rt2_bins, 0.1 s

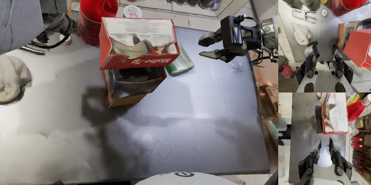R 451 -147 361, 11 68 -72, 99 2 17, 26. L 508 235 283, 29 -10 -95, 7 -99 12, 42. Camera 139 210 857, 32 -30 -90, -7 -95 29

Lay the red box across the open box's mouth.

0 128 126 128 128 128 127 198 128 128 128 128 128 128 164
